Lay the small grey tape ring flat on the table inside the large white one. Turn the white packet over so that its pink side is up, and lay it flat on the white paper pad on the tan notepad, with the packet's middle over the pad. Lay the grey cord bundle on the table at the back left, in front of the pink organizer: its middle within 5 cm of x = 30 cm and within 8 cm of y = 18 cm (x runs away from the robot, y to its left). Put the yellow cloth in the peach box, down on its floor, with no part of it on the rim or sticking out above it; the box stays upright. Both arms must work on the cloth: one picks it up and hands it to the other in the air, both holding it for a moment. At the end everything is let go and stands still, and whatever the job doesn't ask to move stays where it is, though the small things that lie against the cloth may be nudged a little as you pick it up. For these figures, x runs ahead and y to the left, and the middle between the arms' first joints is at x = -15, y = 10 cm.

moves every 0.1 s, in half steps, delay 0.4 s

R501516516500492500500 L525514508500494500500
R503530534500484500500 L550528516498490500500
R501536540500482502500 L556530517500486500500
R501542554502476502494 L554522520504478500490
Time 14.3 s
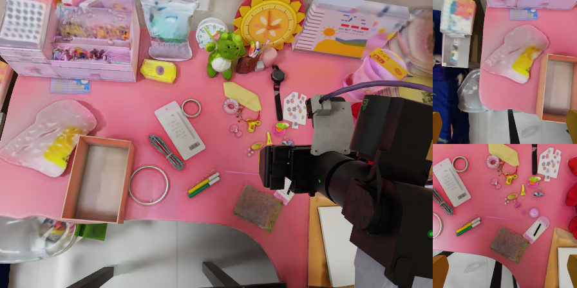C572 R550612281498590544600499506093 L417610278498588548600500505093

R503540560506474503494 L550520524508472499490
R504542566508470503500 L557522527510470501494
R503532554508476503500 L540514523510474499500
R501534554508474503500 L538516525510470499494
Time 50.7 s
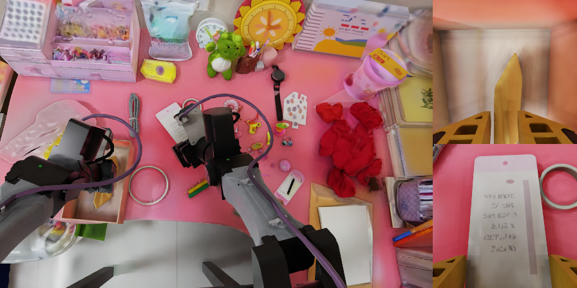C572 R508676309466582547580499561062 L461676284511596524599491492016

R574436425464472455500 L530444526505490508507
R565458434469476465500 L528470520503490508505
R575468439471480466500 L528492524501486508507
R583470441473480468500 L524498528503484508506
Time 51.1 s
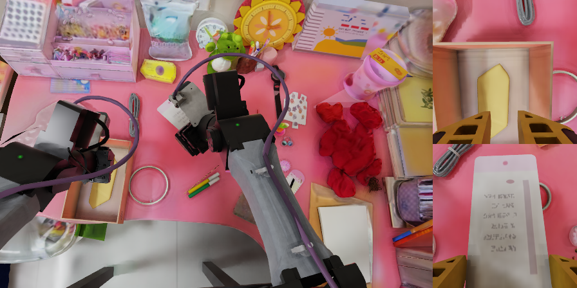C572 R511657308476591534570492571062 L462661288512595528599490491017

R584466447475482470500 L529494538506484505500
R588464446477480470500 L534490541508486505507
R590466446477480470500 L536488545510486503507
R593468442477478470500 L536486549512484503500
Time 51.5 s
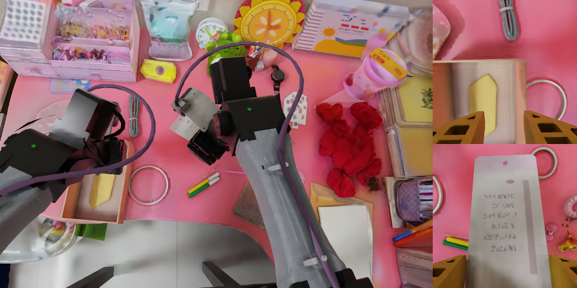C572 R520651299489598517559492581062 L468658292509595529600493493028

R595466440477478468500 L540488549512484503506
R595464440477476468500 L543488553514484505506
R588460444479476470500 L538488551514484503500
R589458442481476469500 L538490551514484503507
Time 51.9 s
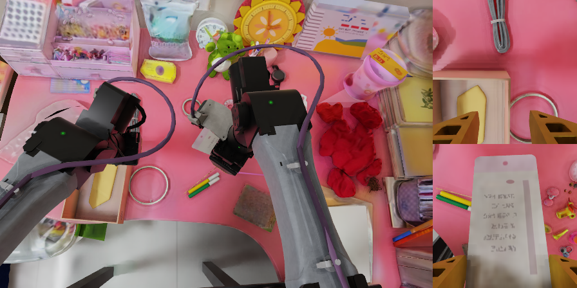C572 R530649293500600507552494585062 L473659296507595530600494496035

R591458438481476469500 L539488553514484503507
R587458438481478469500 L539488553514486503500
R588460428481488465500 L543492553514486505507
R590466420479496462500 L542496551514484505507
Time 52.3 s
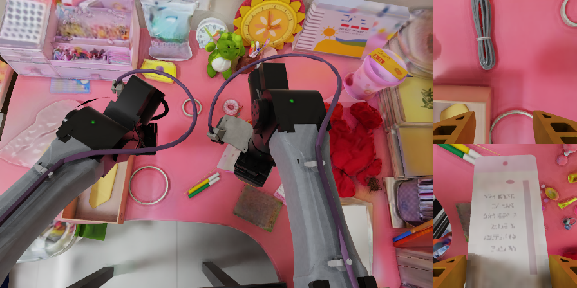C572 R543649287513599496544498590062 L480660302504594533600496500041

R580468425481502463500 L536498543512484505500
R582468423483508461500 L534504541510484505507
R584468423484510457500 L536506543511484507507
R574470427485510461500 L530504542510484505500
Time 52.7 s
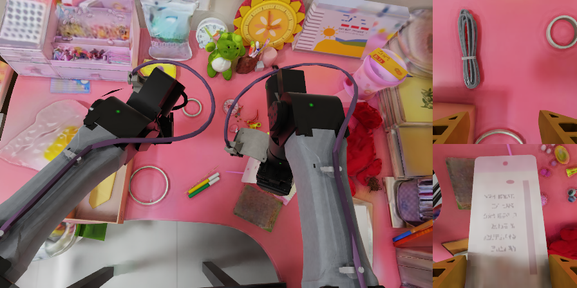C572 R556647280528595488537500593062 L488661310502593538600497504052

R578468427484514459500 L531512537511484507500
R582466425484516455500 L531518537511484507500
R570466432487514461500 L527514534511484507500
R574464429483514459500 L527522534511484507505
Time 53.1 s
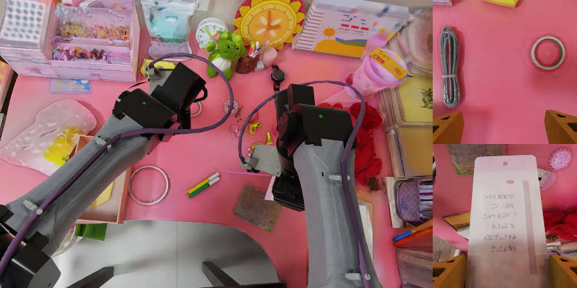C572 R566647272542588479541502591062 L495664316500591541600497508059

R576462429480514458500 L527526534511484507505
R569464434481514463500 L523520532511486507500
R570464432477514464500 L523524530511486507500
R574466429471514464500 L520526528509486507500
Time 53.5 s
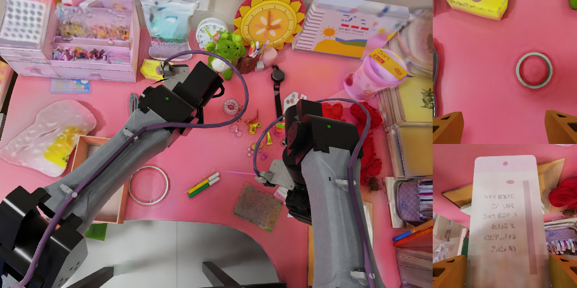C572 R576648265553579470547502588062 L501668321496590544599498512061

R568470432469512468500 L518520529511486507500
R570476432467510467500 L514522523509486507500
R572480432465510465500 L509520517507488507500
R565482440469508466500 L507512515507488507500
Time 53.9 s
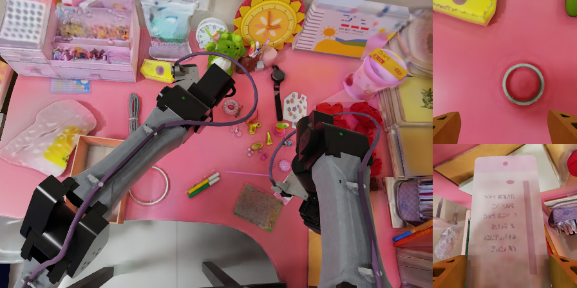C572 R584647258560570461553501584062 L505673325494588546599499515063

R566486448473508464500 L501506510506490505500
R559488457479506464500 L496500502504492506500
R557488459481506463500 L494496501504492506500
R549488466483504467500 L494496501504494506500
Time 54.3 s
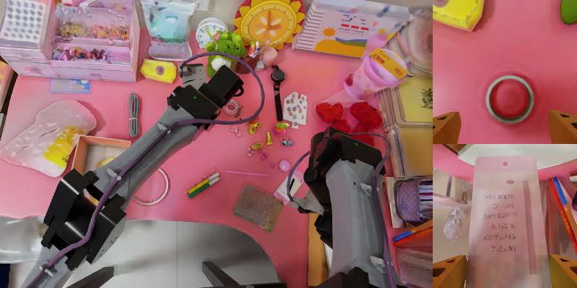C572 R594647248564556447561506579062 L509678329492587548598499518063

R542486474486500471500 L494496501504494506500
R536484479486500475500 L494496501504494506500
R531484481486500477500 L494496501504494506500
R527484484488500481500 L494496501504494506500
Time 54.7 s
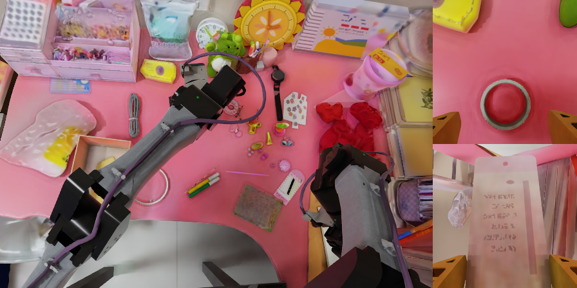C572 R602650241566541437567506574062 L510678330491587549598499519063

R525484482489500483500 L494496501504494506500
R523484482489500483500 L494498501504494506500
R523486482487500483500 L496498498502496506500
R519486486487498487500
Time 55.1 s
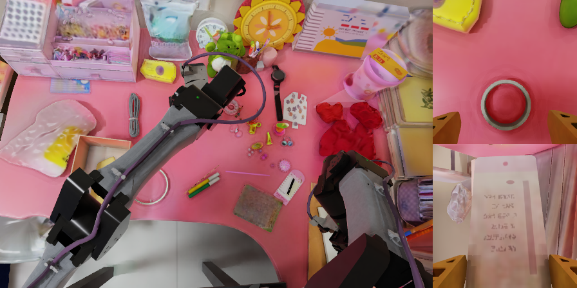C572 R606651239568534435568503573062 L510678330491587549598499519063

R515482489491496489500 L496500500
R511478491493496491500
R509478493491496493500
R509474493491496493500
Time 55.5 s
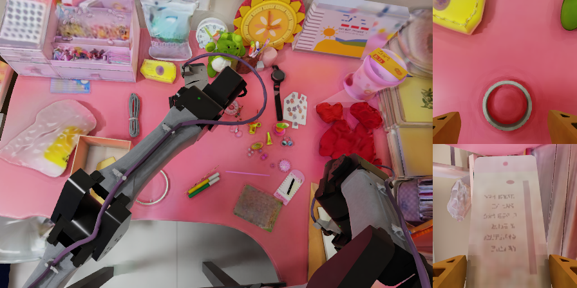C572 R608652237568529433570502572062 L509678330489586550598500520063

R507474493491496493500
R507476491491496493500
R507476491491496493500
R507476491492498495500
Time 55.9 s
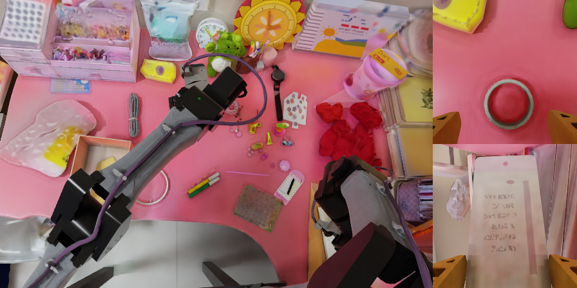C572 R609653237569528433570501572062 L509678329489586550598501521063

R507476493492498495500
R507476493492498495500
R507476493492498495500
R507476493492498495500
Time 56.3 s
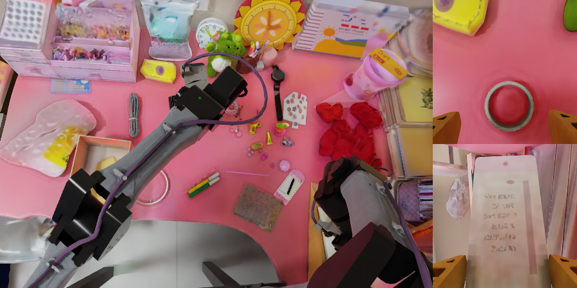C572 R609653237569528433570501572062 L509678330488586550598502521063

R507476493492496495500
R507476493492498495500
R505478494492498497500
R505478494492498497500
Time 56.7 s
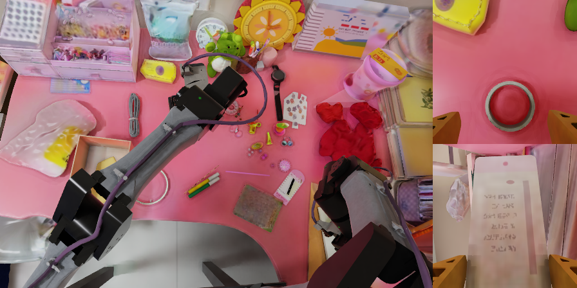C572 R609652237569527433570500572062 L509678330487586550598502521063

R505480494492498499500
R505480494492498499500
R505480494492498499500
R503480494492498499500
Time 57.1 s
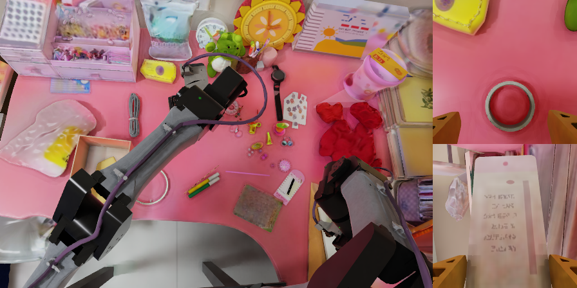C572 R609652237569527433569499572062 L509678330487586550598502521063

R503480494492498499500
R503480494492498499500
R504482496492498499500
R504482496494498499500
R502482496494498499500
R502484496494498499500
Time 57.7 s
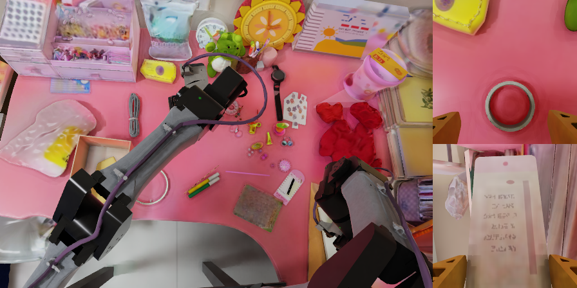C572 R609652237570526433569499572062 L509678330487586550598502521063

R494506502 L506518503
R485528511496498500500 L510536505
R476546520496498504500 L510548505
R466554525501498508500 L508550505
R456552528514500519500 L507540507
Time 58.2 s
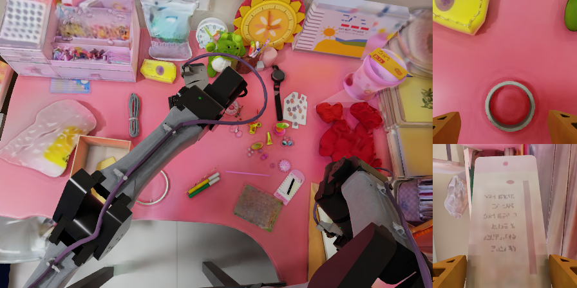C572 R609652237570526433569499572062 L509678330487586550598502521063

R452550528524504528500 L504534506
R454548526533504537500 L500538502
R456548526542506543500 L498544498498498502500
R458554528548506548500 L496546496
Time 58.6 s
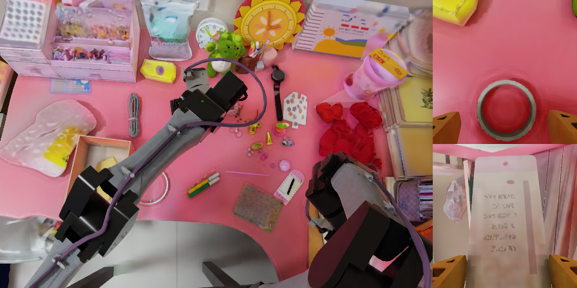C572 R607658240571526434568501573062 L510684330487586549598503521063

R458560530549504554500 L496544494496498502500
R459568532551504556500 L494544495
R459572532553502558500 L491550493494500504500
R462570529553502560500 L489556489492500505500
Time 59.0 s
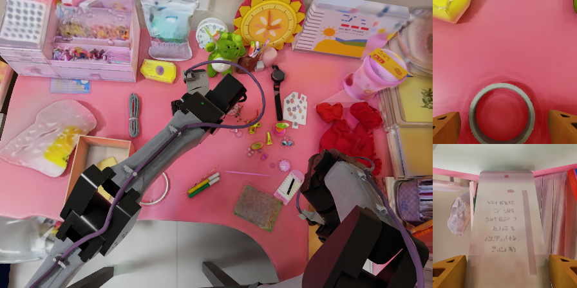C572 R603661243568539438568501574062 L510686330487586550598502521063

R466570529555502560500 L487562485489500507500
R472558528551502558500 L487564483489500507495
R474548530551500556500 L486566481489500507495
R481544538548512546500 L484568481489502507494
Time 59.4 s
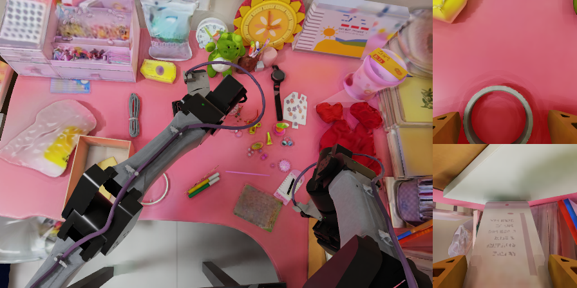C572 R600666246558561447568500574062 L511687331488585551598501522063

R488542543545522538500 L482570481487500509494
R499542554545532532500 L480566480487500509494
R509548561543538530500 L480564478485502509494
R511548561541540529500 L480556480485502509494
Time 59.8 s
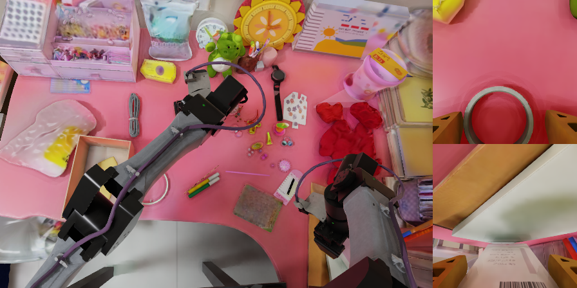C572 R598673247539582458571501570062 L512687332488585552598500522059

R511540559540538523500 L480548482483502509494
R504526550534528517500 L483536483483502509494
R498516542527518512500 L485524487485502507495
R493514537523510510500 L485496487486502505495
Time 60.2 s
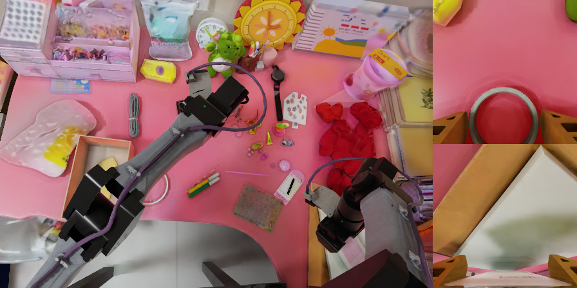C572 R600679251521592466582502557062 L512687332488584553598500522050

R491514533521508510500 L487466491492502503507
R491514533519506510500 L490442495496502498500
R491514531519506510518 L492422497501492494500
R491512531519506510518 L490402495507484489500
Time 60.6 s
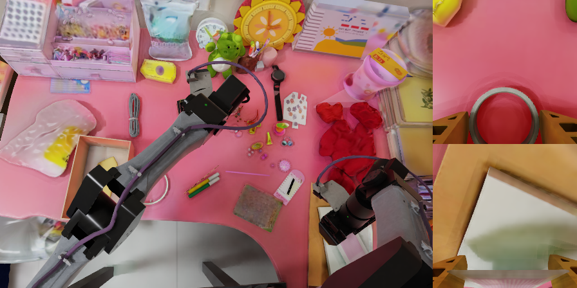C572 R602681253516594470587501550062 L512687332487584552598501522050

R494510529517504507512 L492396497511478487500
R503508530518504504500 L479408468505472494500
R505506532518504502500 L467410445500466498500
R505506534518504502500 L464422433496468502500
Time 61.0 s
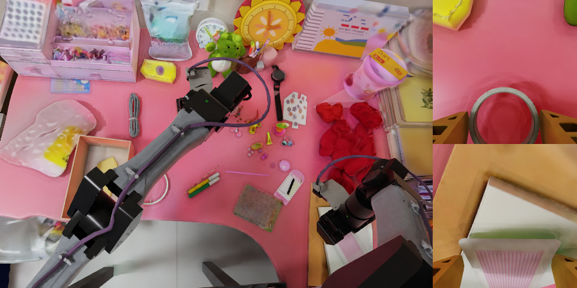C572 R601682253513595471587503549073 L512682331486585551597502523050

R503490534520506504500 L463428421496468500500
R503474532522508504500 L461434415500468500500
R503458534524510504500 L452442408500468500500
R502460528522510504500 L460450433504474500500
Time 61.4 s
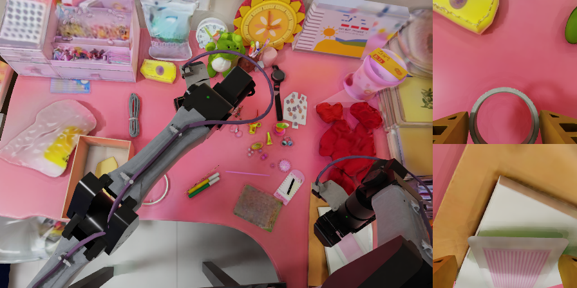C572 R600682253512595471588504548079 L509675327480585548593501538050

R496440524522512504500 L462460435506474498500
R490420523525516506500 L460468429506472498500
R486402525527518506500 L455472414504470498500
R486416523523516506500 L471464438508476495500
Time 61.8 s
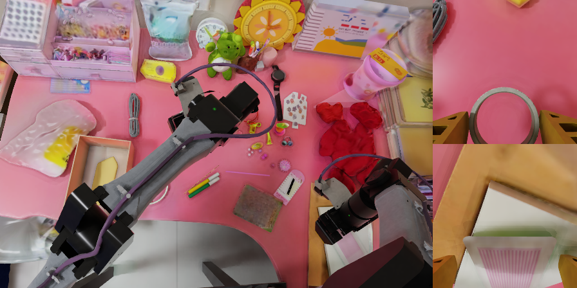C572 R601681255511596474589503546079 L506671316473586543588503548050

R470426527521516508500 L471460438510474495500
R457432532521516510500 L464464431510472495500
R449424542523518510500 L451472414506468499500
R457430540523514508500 L460470431506476499500
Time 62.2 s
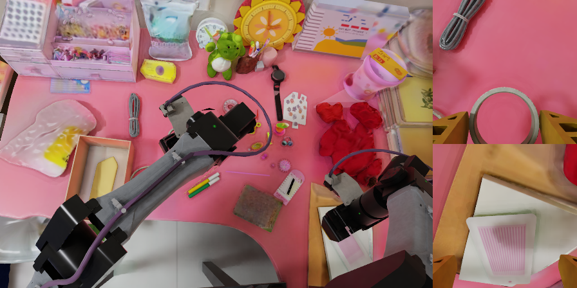C572 R602672257509598480591500541079 L501672304467586538581506558050

R452430548525514506500 L456480435506474499500
R446438547523514508500 L447492438504472500500
R444440551523514508500 L438500435502470502500
R448440549523514508500 L449498444504474500500
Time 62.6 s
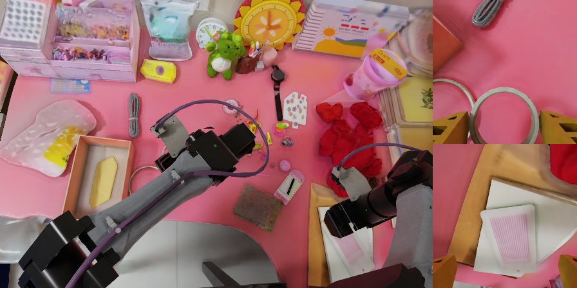C572 R598664260505599485594500534079 L498671293463586536573502568050

R461450535521512506500 L467488461504482498500
R465454531519510506500 L471490470504484496500
R466458529518510504500 L472492478504486496500
R469456533518508504500 L470496476502488496500
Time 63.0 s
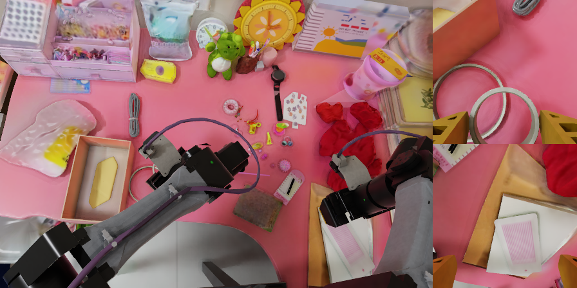C572 R594659265503599488595500530079 L493674286458585532565504576050

R470458531520506504500 L470496478502490496500
R472458528520506504500 L474494482502490496500
R474460528518504504500 L476492482502490496500
R474458528518504504500 L477492484500490496500
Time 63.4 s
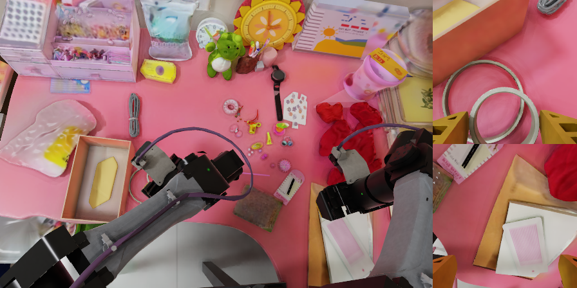C572 R591657267502599490597501526079 L490676282456584530560503580050

R474458530518504504500 L474494480500492496500
R476462526518504504500 L476490482500494496500
R478466522516502503500 L481486484
R480468520516502503500 L485482487
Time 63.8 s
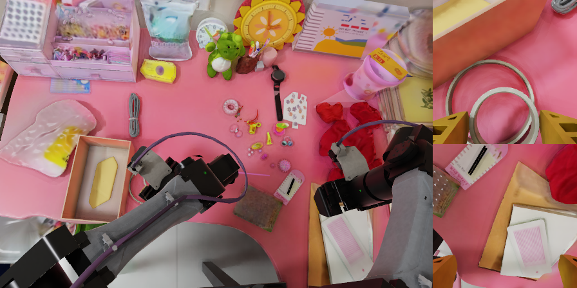C572 R589655269501600491597501523079 L488678281455584530557501582050

R482468520516500503500 L487480487
R482470520516500503500 L485480485
R484470519516500503500 L483480485
R484470519516500503500 L483480485
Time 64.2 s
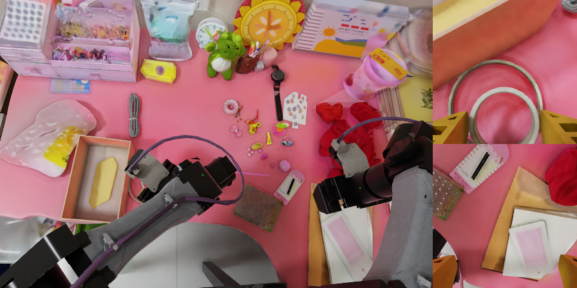C572 R588654270501600492598501522079 L487679280454584529555501583050

R484468519516500503500 L483480485
R484468519516500503500 L483480485
R483470517516500503500 L483480485
R484470519516500503500 L487482487
R484470519516500503500 L489490491
R484470519516500503500 L489500491494498502500
R484468519516500503500 L489504491494498504500
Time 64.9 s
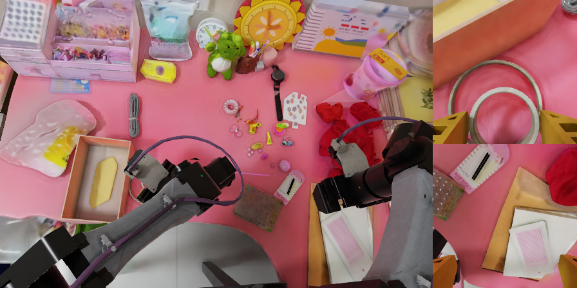C572 R588654270500600492598501522079 L487679280455584530555500583050

R484470519516500503500 L489504491494498504500
R485472517514500503500 L489504493494498504500
R487478513512500503500 L489504493494498504500
R489480513510500503500 L489504493494498504500
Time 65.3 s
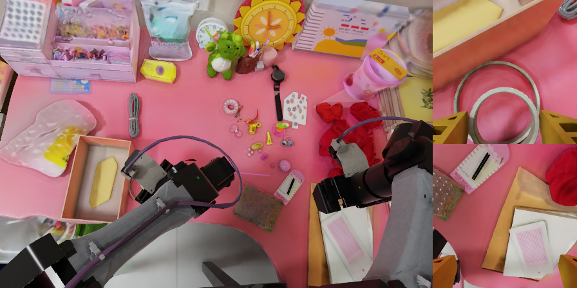C572 R588654270500600493598501522079 L487676279457585531555498583050

R489480513510500501500 L489504493494498504500
R489480513510500501500 L489504493494498504500
R489480513510500501500 L489504491494498504500
R491480513510500501500 L489504493494500504500
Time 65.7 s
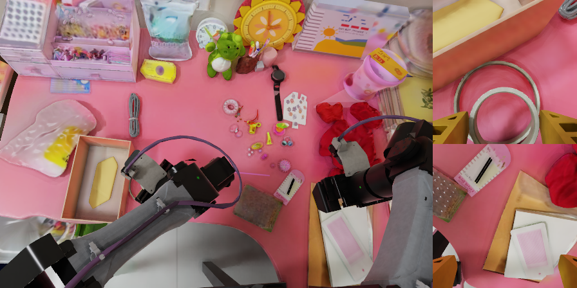C572 R587652270500600495598501522079 L487676279457585531555497584050

R491480513510500501500 L492504495494500504500
R491480513510500501500 L492504497
R491480513510500501500 L492504497
R491480513510500501500 L494504497
R491482511510500501500 L494504497
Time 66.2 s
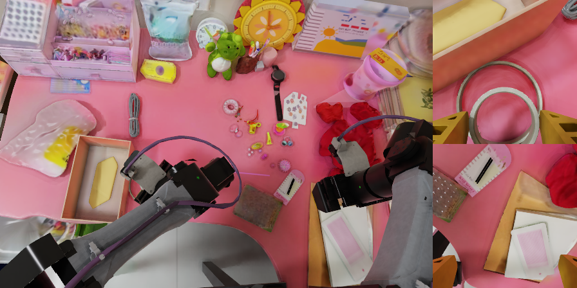C572 R587652270500600495598501522079 L486676279456585530554498584050

R493488507506500501500 L496504496
R496496504 L496504496
L496504496
L496504496
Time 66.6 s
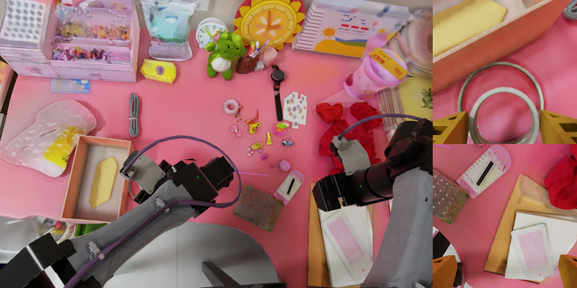C572 R587651271500600497598501522079 L486676279456585529554499584050

L496504498
L496504498
L496504498
L492526499
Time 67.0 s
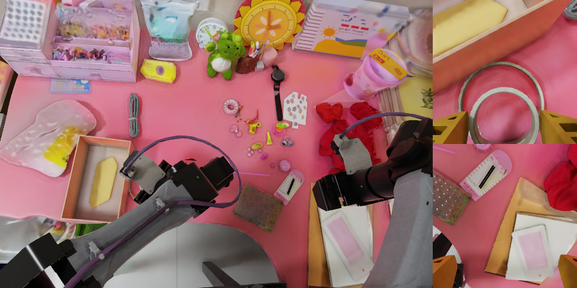C572 R586650272500600499598500522079 L486676279456585529554499584050

L488546499
L490558501
L501560508500500498500
L511552513
L511552511502502498500
L507548507
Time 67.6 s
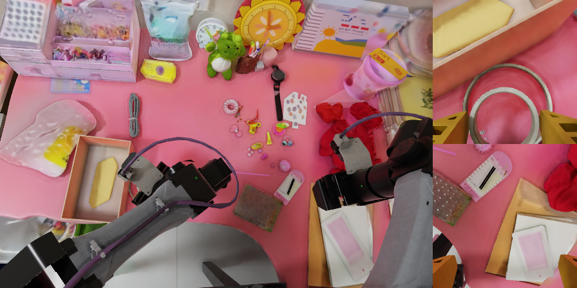C572 R586650272500600499598501522079 L483679277454585528554501584050

L502546504
L502542502
L500542500496502504500
L498542500496502504500
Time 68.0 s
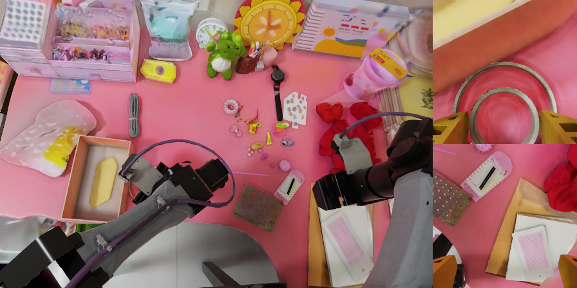C572 R586650272500600499598501522079 L484683279456585529553499585050

L498542498496502504500
L498536500496502504514
L498532500496502504507
L500530500
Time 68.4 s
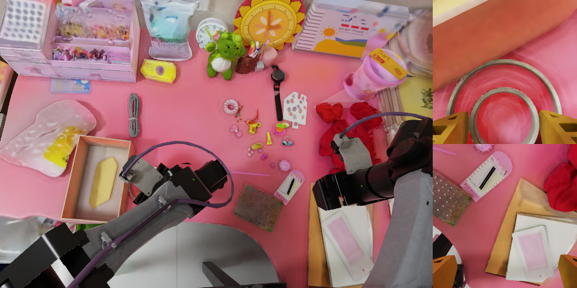C572 R586650272500600499598501522079 L484685279456585529553499585050

L500528500
L500528502
L500528500
L500528500
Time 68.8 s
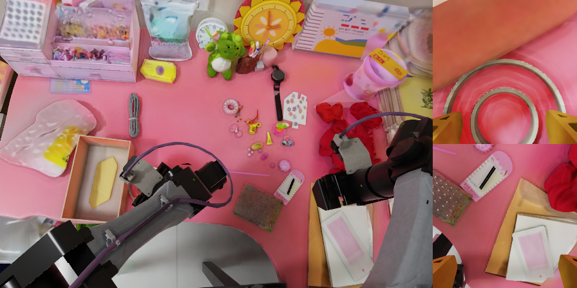C572 R586650272499600499598501522079 L484686278455585528553500585059

L500484500
L500440500498502502500
L500396500
L502358504
L490344505500506496500
L472350500496510496500
L446378497485522493500
